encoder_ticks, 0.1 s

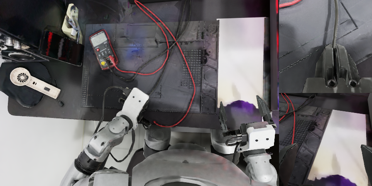R joints 53 -18 14 -46 7 2 2, 180 -139 115, 95 17 -25, 19 -98 2, 84. L joints 20 52 -12 -44 -44 51 6, 189 123 17, 56 -35 -75, -51 -86 3, 4. Camera 151 4 708, 9 20 -98, 2 -98 -20
2656,1842,2204,1528,2125,2067,2074,84,2276,2639,1911,1547,1547,2628,2122,4

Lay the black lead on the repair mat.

2656,1842,2204,1528,2125,2067,2074,84,2264,2648,1976,1497,1474,2711,2148,0
